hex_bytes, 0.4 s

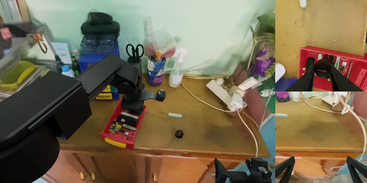R 306 536 191, 4 39 92, 100 0 -4, 99. L -2 469 359, 17 98 8, -17 11 -98, 29. Camera 550, 0 72 69, 100 1 0

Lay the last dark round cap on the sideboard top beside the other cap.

800800800800800800024D408948B283181B7F1FFF
